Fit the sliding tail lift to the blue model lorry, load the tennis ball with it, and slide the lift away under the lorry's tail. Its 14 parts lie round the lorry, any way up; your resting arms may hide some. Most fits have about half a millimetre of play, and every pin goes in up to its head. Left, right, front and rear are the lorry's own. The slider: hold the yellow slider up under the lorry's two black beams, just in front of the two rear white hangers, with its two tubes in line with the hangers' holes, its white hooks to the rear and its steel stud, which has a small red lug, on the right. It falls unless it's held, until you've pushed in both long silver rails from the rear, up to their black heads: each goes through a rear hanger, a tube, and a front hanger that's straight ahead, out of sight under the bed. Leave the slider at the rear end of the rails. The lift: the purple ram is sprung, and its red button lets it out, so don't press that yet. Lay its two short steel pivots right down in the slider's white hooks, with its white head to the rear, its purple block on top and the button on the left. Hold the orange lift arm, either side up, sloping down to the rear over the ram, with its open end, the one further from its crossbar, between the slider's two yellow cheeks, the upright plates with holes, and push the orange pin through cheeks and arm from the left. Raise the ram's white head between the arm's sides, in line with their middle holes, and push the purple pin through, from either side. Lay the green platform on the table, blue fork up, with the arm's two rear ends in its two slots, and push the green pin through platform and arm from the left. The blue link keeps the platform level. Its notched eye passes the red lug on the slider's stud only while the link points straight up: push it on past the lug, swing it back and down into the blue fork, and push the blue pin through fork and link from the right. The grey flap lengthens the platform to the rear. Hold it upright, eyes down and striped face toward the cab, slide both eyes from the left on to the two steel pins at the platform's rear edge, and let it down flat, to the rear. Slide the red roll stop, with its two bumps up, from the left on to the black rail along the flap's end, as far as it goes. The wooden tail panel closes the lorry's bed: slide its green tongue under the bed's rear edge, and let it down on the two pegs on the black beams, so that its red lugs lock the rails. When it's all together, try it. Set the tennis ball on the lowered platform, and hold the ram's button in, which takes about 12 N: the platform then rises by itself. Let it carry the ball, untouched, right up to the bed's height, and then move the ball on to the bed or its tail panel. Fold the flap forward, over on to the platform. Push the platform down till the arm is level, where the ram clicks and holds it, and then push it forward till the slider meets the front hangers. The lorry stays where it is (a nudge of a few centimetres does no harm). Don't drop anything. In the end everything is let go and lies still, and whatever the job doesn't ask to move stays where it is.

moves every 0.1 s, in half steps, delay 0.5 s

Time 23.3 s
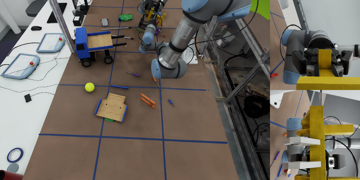C555 R532672562503507400527404494021 L543674570523500597527404493021

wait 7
R500500500500500500520
R500500500500500500520
R500500500500500500520
R500500500500500500520
R500502502500500500513
hold
hold
hold
hold
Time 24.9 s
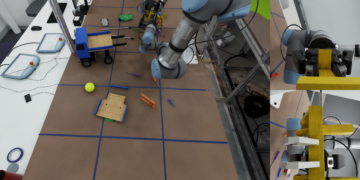C555 R532672562503507400527404494034 L542675570522500597526404494021

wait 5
R498498510
R499496520
R498494546
R497492570
R496490586502502498500
R497490596504502494500
R490496589515512469500
R486502579523522445500
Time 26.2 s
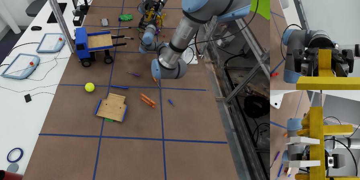C555 R532672563503507400527404494041 L543675570523500597526404494021

R473512565532534420500 L494506498498500496490
R464520554538542404500 L490512494494498492490
R454530544539552396500 L479530483479494481490
R446536537539558392500 L471546473469490471490
R439542529539564390500 L460564462454482458490
